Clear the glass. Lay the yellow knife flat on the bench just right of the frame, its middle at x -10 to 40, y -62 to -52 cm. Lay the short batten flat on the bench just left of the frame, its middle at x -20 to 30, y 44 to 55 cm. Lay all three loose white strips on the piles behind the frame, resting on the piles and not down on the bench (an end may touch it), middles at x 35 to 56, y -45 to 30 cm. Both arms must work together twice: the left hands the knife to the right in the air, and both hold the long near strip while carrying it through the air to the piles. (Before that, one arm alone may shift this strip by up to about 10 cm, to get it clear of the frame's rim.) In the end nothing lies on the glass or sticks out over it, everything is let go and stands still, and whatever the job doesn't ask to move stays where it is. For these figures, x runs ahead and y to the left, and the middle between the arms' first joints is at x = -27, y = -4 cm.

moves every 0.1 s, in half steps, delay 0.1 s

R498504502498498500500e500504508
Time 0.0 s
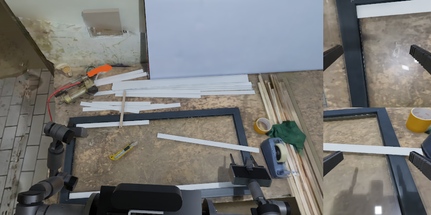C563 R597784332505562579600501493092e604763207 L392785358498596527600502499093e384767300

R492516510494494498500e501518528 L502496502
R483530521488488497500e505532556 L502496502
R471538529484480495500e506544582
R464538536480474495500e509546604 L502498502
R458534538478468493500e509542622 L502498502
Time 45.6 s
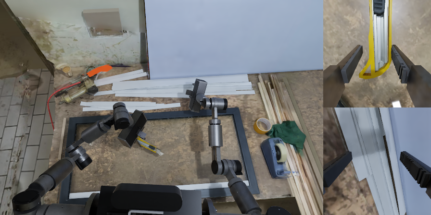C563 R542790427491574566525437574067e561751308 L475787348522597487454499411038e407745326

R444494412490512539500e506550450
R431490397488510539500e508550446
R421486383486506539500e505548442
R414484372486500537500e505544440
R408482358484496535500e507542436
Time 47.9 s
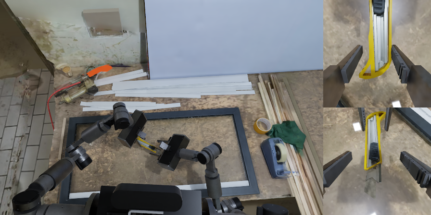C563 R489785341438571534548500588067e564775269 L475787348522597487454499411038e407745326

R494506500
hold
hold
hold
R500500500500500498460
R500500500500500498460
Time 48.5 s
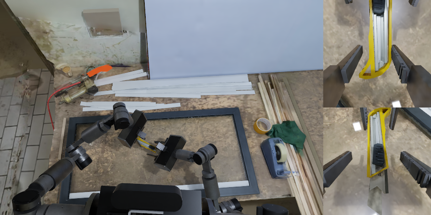C563 R487787341438571534549500587063e563776267 L475787348522597487454499411038e407745326

R500498500500500500460
R500500500500500500460
R500502500500500500469
R500500500500500500470
R500500500500500500470
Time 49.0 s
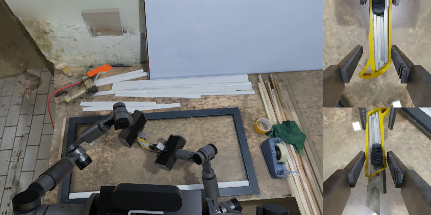C563 R487787341439571535549500587030e563776267 L475787348522597487454499411038e407745326

R500500500500500500470
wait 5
L500500500500500500520
L500498498500500500520
L500488500500500500516
L498478500
L500472500
L500470500
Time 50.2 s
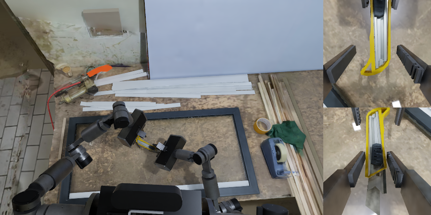C563 R487787341439571535549500587030e563776267 L475785348522597487454499411057e407744327

L500470500
L500472500
L500472500
L500482500
L500494500
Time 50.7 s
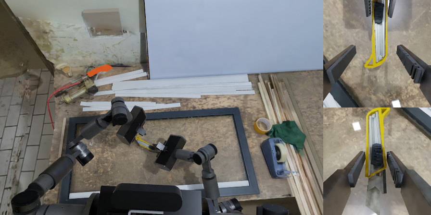C563 R487787341439571535549500587030e563776267 L475777349523597487454499411057e409740329

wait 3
R502498502e500500500
R512498505498504504490e500500496
R529498511494508506490e503502488
R545498516492512508490e503504484
R561498521493516512490e507504478
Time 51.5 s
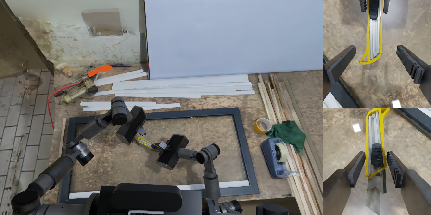C563 R490786343437570535552504585030e563776266 L475777348523597487454499411057e409740329

R577500525493518514490e511506471
R591504524493520514490e511506471
R611508523493526514490e512506465
R627514518493528512490e514506463
R641518512493530512490e516504461
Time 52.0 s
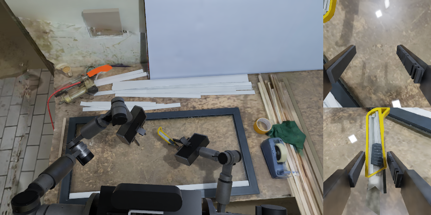C563 R515787349436564544567517573030e565777258 L475777348523597487454499411057e409740329

R654520503494532510490e518504457
R666522491496534504490e520502455
R673524478498536500490e522502453
R675524464498534498490e524500451
R674522452498534494490e524498455
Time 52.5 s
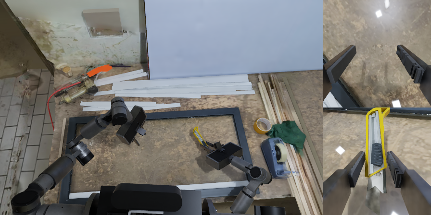C563 R558792348449562560585523548030e571778247 L475777348523597487454499411057e409740329

R671516440500532492490e524496455
R665510430499530488490e524496455
R655504425497528486490e524494457
R639498422497526484490e524494459
R623494424497522482490e520492461
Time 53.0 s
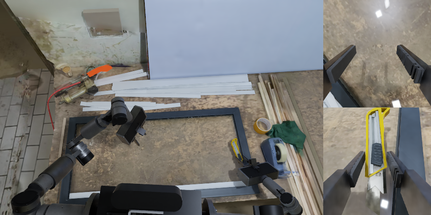C563 R602795331474567570596514522030e577777235 L475777348523597487454499411057e409740329

R605490429497518484490e519492467
R587488436497516486490e515492471
R568488447497512488490e511494475
R548492460498508490490e507494482
R527494477500504494490e504496490
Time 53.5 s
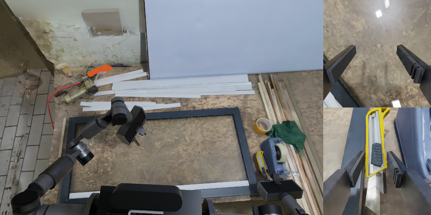C563 R626792314494570571600502507030e581775228 L475777348523597487454499411057e409740329

R510498492e500498496
hold
hold
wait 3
R502524502e484500501
R502572502e454496498
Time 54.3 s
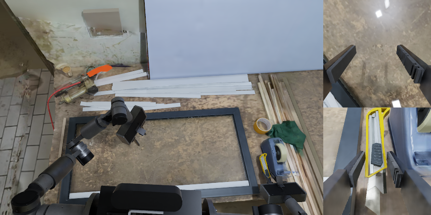C563 R628793312496570571600500506030e581775227 L475777348523597487454499411057e409740329

R498584498e446494498
R494544498e472496499
R498508500
hold
hold
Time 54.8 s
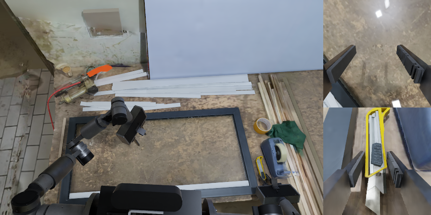C563 R628804312495571571600500507030e574774226 L475777348523597487454499411057e409740329

hold
R500500500500500500514
R500500500500500500512
R500488500500500500509
R500478500
R500474500
R500472500
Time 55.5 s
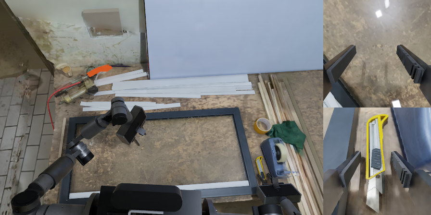C563 R628801312495570571600500506042e575774226 L475777348523597487454499411057e409740329

R500472500
R502472500
R502478500
R500478500
R500474500
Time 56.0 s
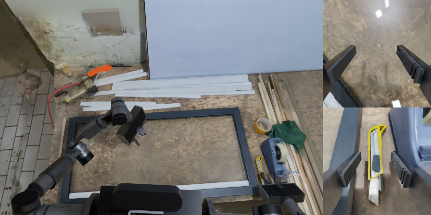C563 R628795312495571571600500506042e580775226 L475777348523597487454499411057e409740329

R500472500
R500472500
R500478500
R502492500
hold
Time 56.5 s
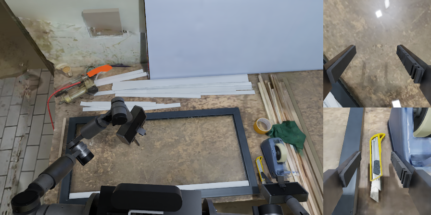C563 R628788312495571571600500507042e584775227 L475777348523597487454499411057e409740329

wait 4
R494500504e500500502
R483502513500496502500e498502504
R463506524502490506500e496502508
R444510537502486508500e490504510
R426512545502480508500e489504513
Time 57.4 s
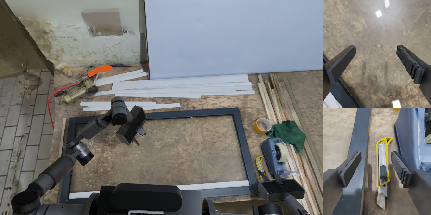C563 R622789316490570571599502512042e584775228 L475777348523597487454499411057e409740329

R408512552504476510500e487504515
R390512555505474512500e483504517
R372510556505470512500e481504519
R356506553505464512500e483506521
R342504547505462512500e483506523
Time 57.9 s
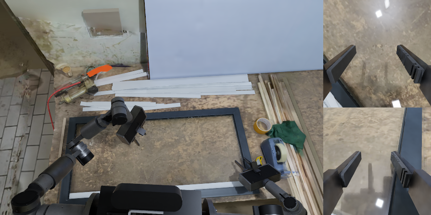C563 R593792329466565568593511536042e580776232 L475777348523597487454499411057e409740329

R332500538504460510500e479504521
R323496526504458510500e479504521
R316494514506456508500e481504521
R314492498506456506500e481502519
R315492480506456504500e481502521
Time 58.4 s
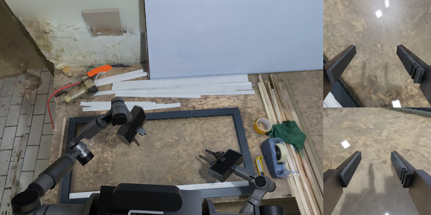C563 R547792336437559551571516569042e575778238 L475777348523597487454499411057e409740329

R320492464506454502500e483502521
R330492450506454502500e485502523
R341494439506456500500e485502521
R353498429508458496500e487502519
R368502422510460496500e489502517
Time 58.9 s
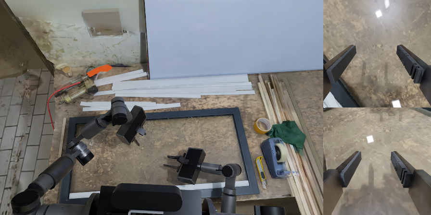C563 R501790324421556524537512592042e571778243 L475777349523597487454499411057e409740329

R384506417508462496500e491502514
R402510416508464494500e493502516
R418512422508468494500e495502514
R435514429508474494500e495500512
R449514436508478494500e496500508
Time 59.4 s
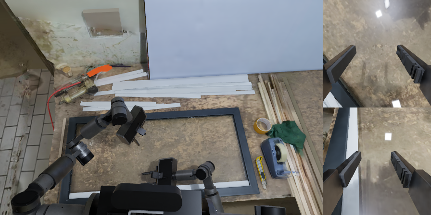C563 R474793302419559502506504600042e568779247 L475777349523597487454499411057e409740329

R462512448506482496500e496500508
R474510463504486498500e498500508
R485506479502492498500e498500506
R496502492e498500502
hold
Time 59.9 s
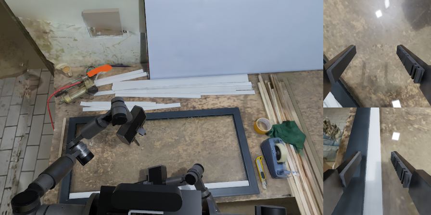C563 R467795292422562494493500600042e568779248 L475777349523597487454499411057e409740329

hold
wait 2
R500508498e502500496
R500520496e508502490
R500522494e510502490
R502512496e506500494
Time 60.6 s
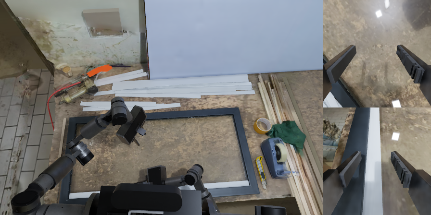C563 R466797292421562495493500600042e568779248 L475777349523597487454499411057e409740329

hold
hold
hold
hold
R500502494500500500460
R500502490500500500460
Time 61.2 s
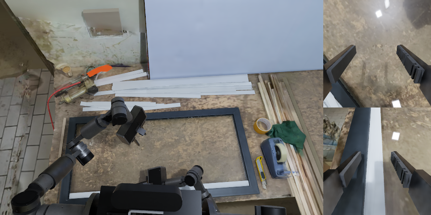C563 R466798291422562494493500600036e569779247 L475777349523597487454499411057e409740329

R500502494500500500469
R500502498500500500482
R500510500500500500495
R500516500
R500514500
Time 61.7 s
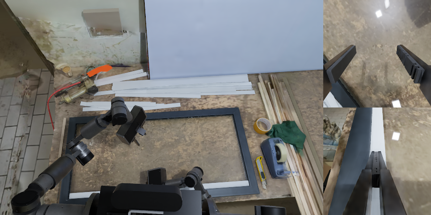C563 R466800290421562494493500600000e570779246 L475777349523597487454499411057e409740329

R500512500
R500508502
R500504506
R501504516
R499502524
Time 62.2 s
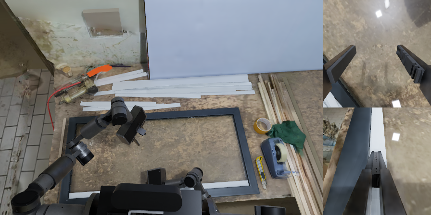C563 R465801291421561494493501600000e570779246 L475777349523597487454499411057e409740329

R499502528
R499504532
R499502530
R500500500500500500500
R500500500500500500500
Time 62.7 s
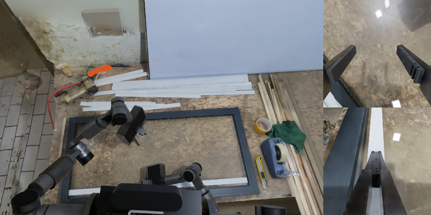C563 R465801296421561494493501600000e569779250 L475777349523597487454499411057e409740329

R504506496
R502502498
R502502498
R502490500
R500478500
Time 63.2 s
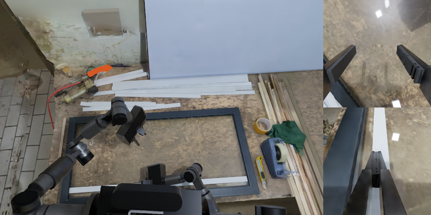C563 R465801295421561494493500600000e569779250 L475777349523597487454499411057e409740329

R500472500
R500470500
R500480500
R498494500
hold
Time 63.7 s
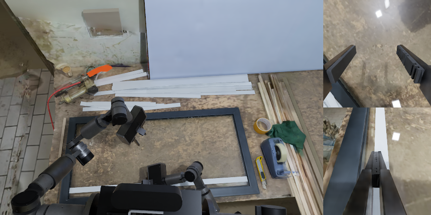C563 R466796295421561494492501600000e569779252 L475777349523597487454499411057e409740329

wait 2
R512498501500498498500e509502512
R544498504500496490500e534504543
R588502508499492478500e566504577
R629504512499490468500e587494606
R659506517500494460500e601480618
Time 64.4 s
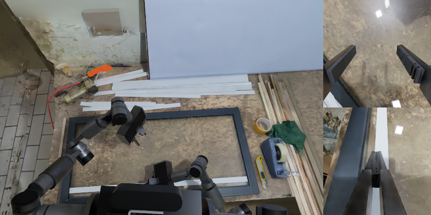C563 R479796296429569490489503599000e577778262 L475777349523597487454499411057e409740329

R675506524504498454500e605464615
R671504526506502452500e593454602
R645498525506504460500e574456577
R593496518505502476500e546470544
R536498508502502490500e519486517
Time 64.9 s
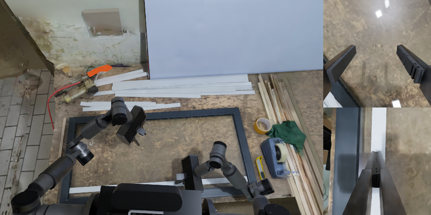C563 R519796301459591492491505599000e599770287 L475777349523597487454499411057e409740329

R506500502
hold
hold
hold
R526504497501498488500e507486522
R594508496506496458500e519452569
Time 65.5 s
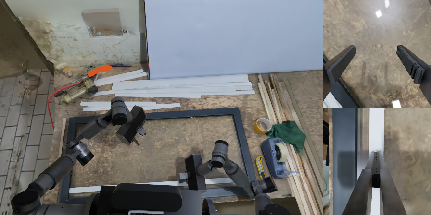C563 R523797301464593492492505600000e602768290 L475777349523597487454499411057e409740329

R653502511513500433500e524422599
R639492526515504443500e520430579
R565492517511502473500e510466536
R512498503504500494500
hold
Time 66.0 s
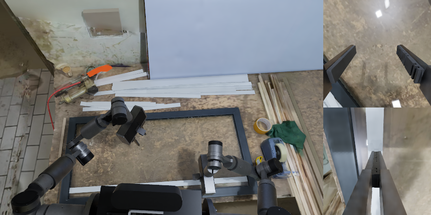C563 R548797303500600500494500600000e605756305 L475777349523597487454499411057e409740329

hold
hold
R500508500e506502496
R500524500e513506487
R500526500e515508485
R502514500e510504492
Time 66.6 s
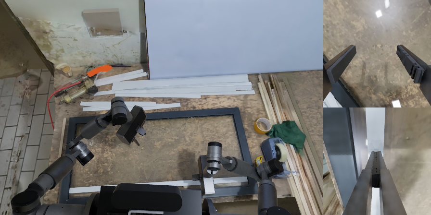C563 R548799303500600500493500600000e606756305 L475777349523597487454499411057e409740329

hold
hold
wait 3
R498502500500500500540
R498506498500500500540
R500508500500500500534
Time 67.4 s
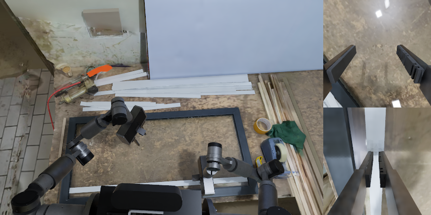C563 R548801303501600500494500600014e607757303 L475777349523597487454499411057e409740329

R500508500500500500521
R500506500500500500507e499512486
R500506500e497514484
R500508500
R500508500
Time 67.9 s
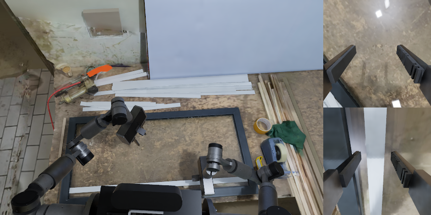C563 R548803303500600500494500600042e607759301 L475777349523597487454499411057e409740329

R500508500
R500506500
hold
hold
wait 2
R500502500500502500460
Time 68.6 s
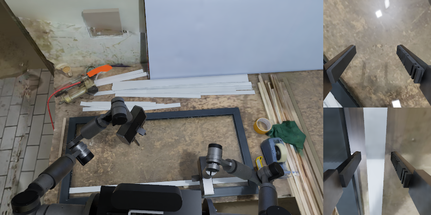C563 R548803303500600500493500600042e608759301 L475777349523597487454499411057e409740329

R500500500500502500460
R500500500500500500468
R500498498500500500477
R500498500500500500477
R500500500500500500477
R500494500
R500488500
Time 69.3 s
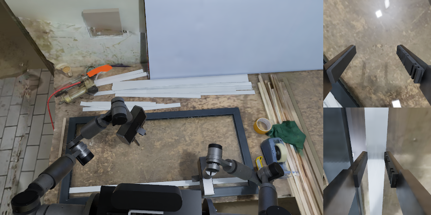C563 R548803302500600500493500600023e607759301 L475777349523597487454499411057e409740329

R498490508500502502490
R499492516
R499494518500504500490
R499494518
R499494516500502502490e494504496
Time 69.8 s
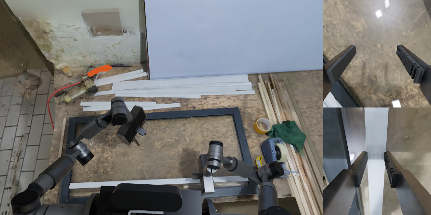C563 R548801305500600500495500600023e607758302 L475777349523597487454499411057e409740329

R499496514e494508494
R498498510500504500490
R498496510
R498496510
R500498508
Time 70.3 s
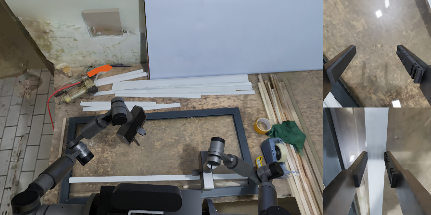C563 R548800308499600500497500600023e606758302 L475777349523597487454499411057e409740329

R500498508500502500490
R500498508
R498498506e494508494
R498498506500502502490e492508492
R498498506
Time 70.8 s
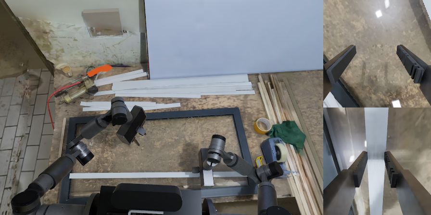C563 R548799311499600501498499600023e606758303 L475777349523597487454499411057e409740329

R500490504
R500482500
R500488500
hold
hold
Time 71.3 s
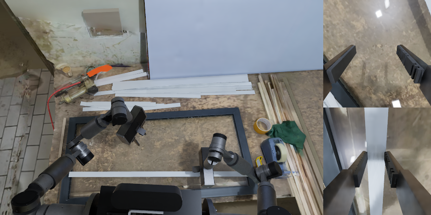C563 R548797311498600500499500600023e605758303 L475777349523597487454499411057e409741329

hold
L500506494e500508496
L497520482502496502500e499526484
L493534468506492502500e499550468
L490546450506488500500e496570450
L489550434504484498500e495582434
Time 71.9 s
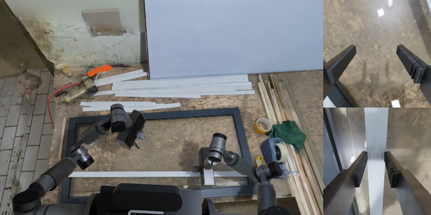C563 R548797311498600500499500600024e605758303 L475781344523597491458502409057e409747324

L488546422502480494500e496586418
L486536415502474490500e494586406
L484526411497470486500e493580398
L482516415493468484500e493568396
L481506423491468484500e493556400
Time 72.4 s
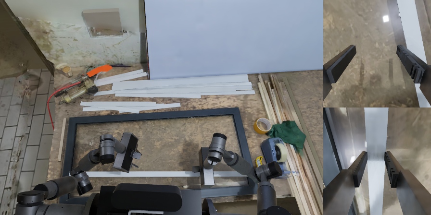C563 R548797311498600500499500600024e605758303 L472789323533595499480506402057e408768302

L479500433491472484500e494542412
L482500449491478488500e495528430
L489500470494486492500e498516458
L495500488496494496500e499506484
hold
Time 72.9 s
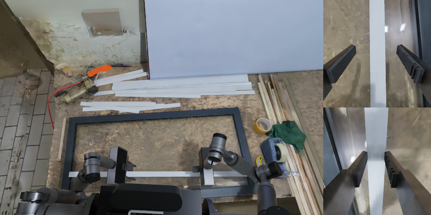C563 R548797311498600500499500600024e605758303 L468789310542591500500501400057e406776284

hold
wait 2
L500512500e492504492
L500536500e473510477
L498540500e469510473
L498520500e485504489
